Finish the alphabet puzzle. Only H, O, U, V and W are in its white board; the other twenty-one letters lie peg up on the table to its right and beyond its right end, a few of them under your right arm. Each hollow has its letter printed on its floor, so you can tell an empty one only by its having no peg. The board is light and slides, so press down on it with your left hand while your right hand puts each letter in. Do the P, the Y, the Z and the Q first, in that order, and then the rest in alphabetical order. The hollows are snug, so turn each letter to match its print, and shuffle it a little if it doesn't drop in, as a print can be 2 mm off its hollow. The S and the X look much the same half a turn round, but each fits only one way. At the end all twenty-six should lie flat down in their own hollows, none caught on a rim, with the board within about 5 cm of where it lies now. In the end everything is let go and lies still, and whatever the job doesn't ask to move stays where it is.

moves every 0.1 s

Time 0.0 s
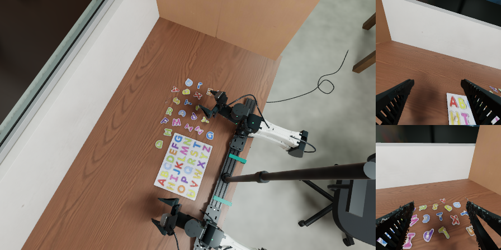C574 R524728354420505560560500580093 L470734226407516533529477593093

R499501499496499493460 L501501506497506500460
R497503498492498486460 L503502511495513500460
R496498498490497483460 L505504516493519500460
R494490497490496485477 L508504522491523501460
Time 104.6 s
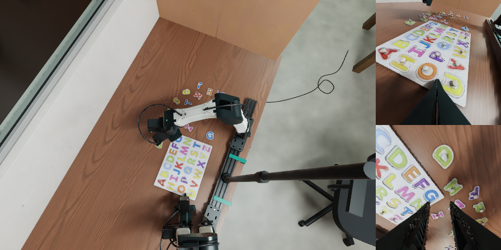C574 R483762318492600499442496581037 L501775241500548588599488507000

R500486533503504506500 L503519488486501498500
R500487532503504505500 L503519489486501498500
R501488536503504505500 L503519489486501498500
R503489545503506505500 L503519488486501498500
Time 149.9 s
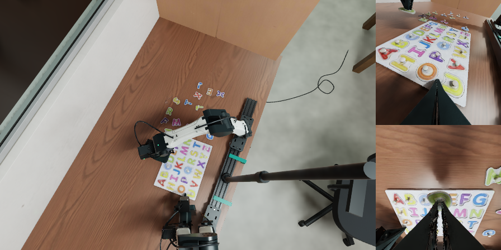C574 R473764290492600500537503593008 L501775241500548588599488507000

R516520486498527494493 L502519489486501498500
R515519489498521494493 L503519489486501498500
R514520492499517494493 L503519489486501498500
R514522494500514494493 L503519488486501498500
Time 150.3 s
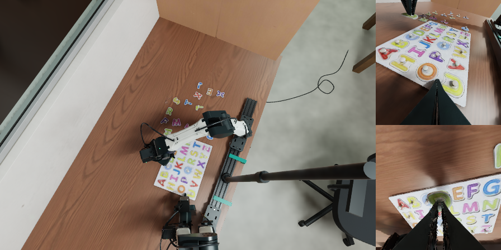C574 R476766287494600500555503583008 L501775241500548588599488507000

R513523495500511493493 L503519488486501498500
R513524495501509493493 L503519488486501498500
R513525495501508493493 L503519489486501498500
R515528495501507492493 L502519489486501498500
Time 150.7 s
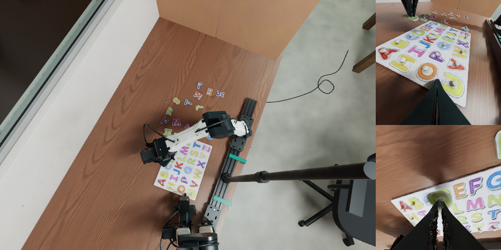C574 R476766286495600500563504578008 L501775241500548588599488507000

R516530496501507491493 L503519489486501498500
R515529497501505491493 L503519488486501498500
R513528498501503492493 L503519488486501498500
R513526498501502493493 L503519488486501498500
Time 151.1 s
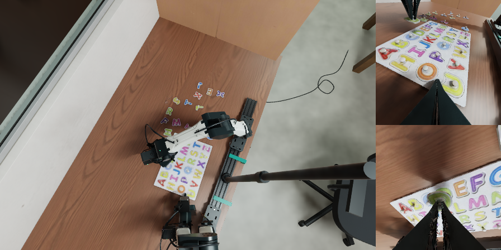C574 R477768285496600499566503575008 L501775241500548588599488507000

R513525498502501493493 L502519489486501498500
R513524498502500493493 L502519489486501498500
R512524498501500493493 L503519488486501498500
R510520499501500494493 L503519488486501498500
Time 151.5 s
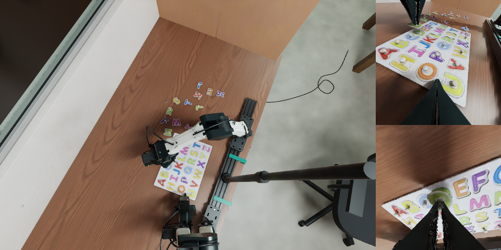C574 R479772285501600500567499574008 L501775241500548588599488507000

R506512500500500497493 L503519488486501498500
R502504499 L502519489486501498500
L502519489486501498500
L503519489486501498500
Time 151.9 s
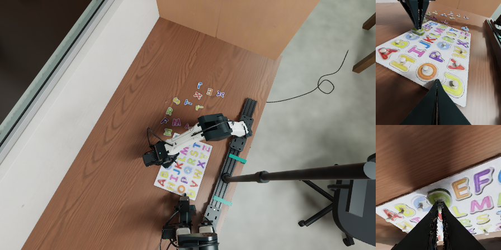C574 R480774285502600501567498574008 L501775241500548588599488507000

L503519488486501498500
L503519488486501498500
R500502500500499500493 L503519488486501498500
R500504501501498499493 L502519489486501498500
R502507501501498498493 L502519489486501498500
R502510501501498497493 L503519489486501498500
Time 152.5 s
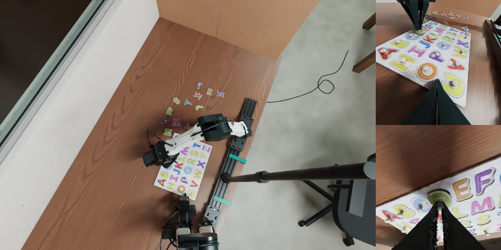C574 R481775285503600501567497574008 L501775241500548588599488507000

R503510501501498497493 L503519488486501498500
R502508501 L503519488486501498500
R500503500 L503519488486501498500
R500500500500498500493 L502519489486501498500
L502519489486501498500
L503519488486501498500
L503519488486501498500
L503519489486501498500
L502519489486501498500
